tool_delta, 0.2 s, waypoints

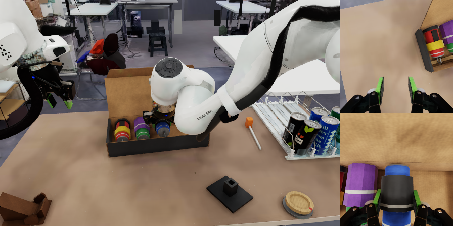R -31 507 762, -9 84 53, 98 -1 18, 58. L -337 361 651, 4 94 34, 99 0 -11, 45. Camera 564, 0 52 86, 100 0 0

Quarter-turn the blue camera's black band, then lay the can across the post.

R496500509500501500499 L500500500500500500499
